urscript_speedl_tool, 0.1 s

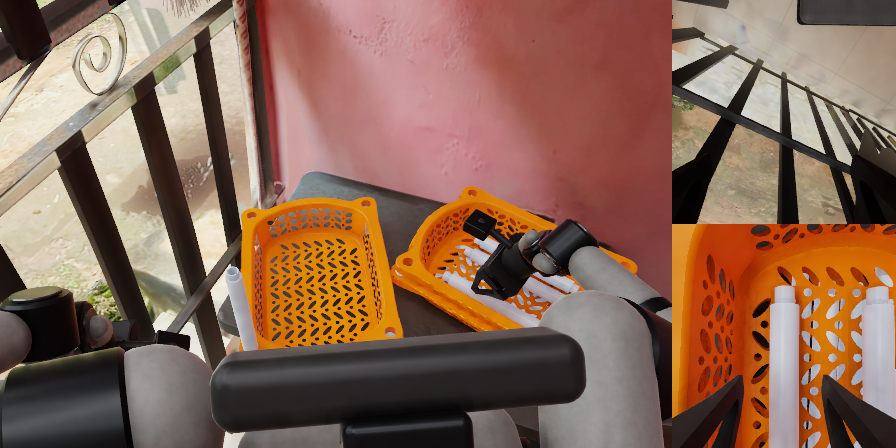R 254 858 693, -39 87 31, 62 -1 78, 50. L -294 724 397, 0 100 -1, 9 -1 -100, 88. Camera 948, -1 72 70, 100 1 0

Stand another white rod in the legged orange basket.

speedl(in_tool([-0.055, 0.003, 0.033, -0.02, 0.00, 0.05]), a=5) # right
rq_move(165) # right
speedl(in_tool([0.000, 0.000, 0.000, 0.00, 0.00, 0.00]), a=5) # left
rq_move(5) # left
